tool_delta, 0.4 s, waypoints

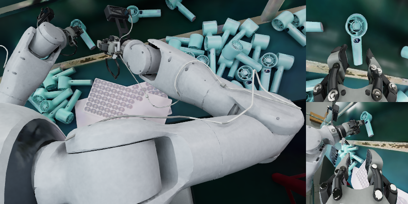R -286 606 354, -76 42 50, 61 73 31, 37. L -465 719 478, -7 81 59, 85 -27 46, 40. Camera 800, -18 96 22, 98 18 0

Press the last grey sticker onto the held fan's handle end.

R500500500500500500501 L521512470499501501499
